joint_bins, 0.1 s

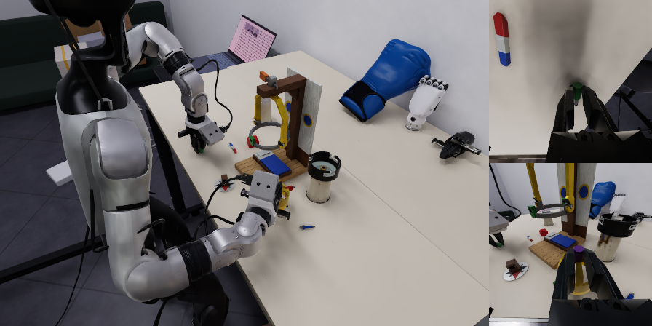R joints 4 -31 0 -8 27 -3 37, 291 -136 86, 77 64 -9, 64 -77 1, 15. L joints -98 55 -116 -17 -80 52 -5, 219 160 13, -1 3 -100, -96 -29 0, 12. Camera -11 -546 585, 36 67 -65, 88 -48 -1

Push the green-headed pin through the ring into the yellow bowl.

128 128 128 128 128 128 128 0 123 131 129 124 126 131 127 0
